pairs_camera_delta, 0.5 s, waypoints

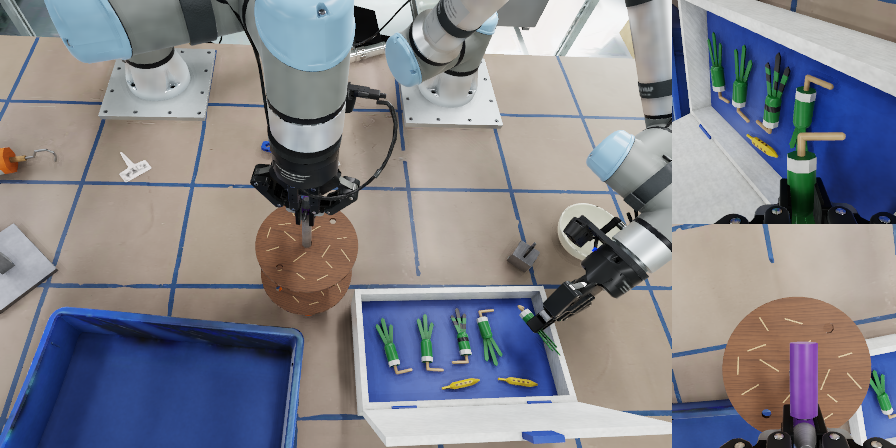R -41 -12 596, -5 50 87, 99 16 -3, 15. L 337 167 729, -68 67 30, 59 26 76, 18. Camera 813, 6 -50 -86

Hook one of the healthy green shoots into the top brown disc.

R: position x=+0 y=+0 z=-1 rotation rx=-0.1 ry=+0.0 rz=+0.0 grip=-15 | L: position x=+2 y=-5 z=-7 rotation rx=-4.4 ry=-13.0 rz=+1.1 grip=-18
